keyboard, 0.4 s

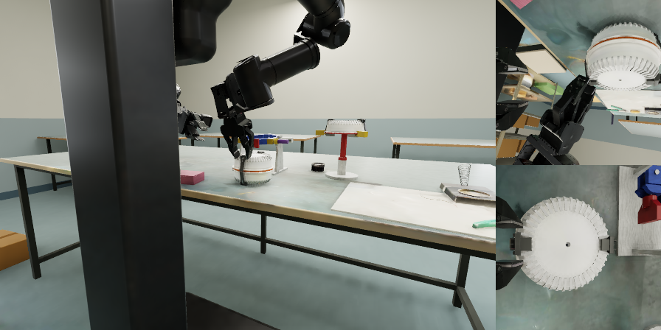R -17 109 802, 19 93 31, 87 -1 -50, 37. L -161 45 858, 60 38 -70, 34 -92 -20, 31. Camera 212, 0 18 98, 100 0 0

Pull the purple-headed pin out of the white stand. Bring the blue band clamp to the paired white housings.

R> d2 r33 s1 q5 x5 L> d16 r5 w38 i10 e6 l3 z13
